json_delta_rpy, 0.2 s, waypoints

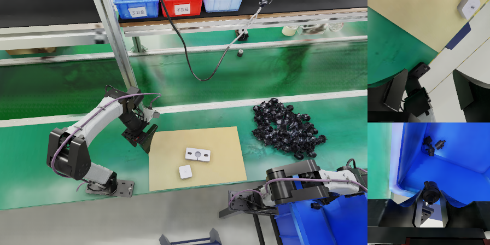R 47 -533 71, 13 -20 -97, -85 -52 0, 31. L 154 184 135, -23 -42 -88, -44 -76 48, 86. Camera -149 -7 947, 47 3 -88, 10 -100 2

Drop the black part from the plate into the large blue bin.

{"right": {"position": {"x": -5.5, "y": -9.6, "z": -1.2}, "rotation": {"roll": 0.0, "pitch": 0.0, "yaw": -1.4}, "grip": 0.00}, "left": {"position": {"x": 0.3, "y": 0.2, "z": 0.0}, "rotation": {"roll": -0.1, "pitch": -0.1, "yaw": 0.1}, "grip": 1.00}}
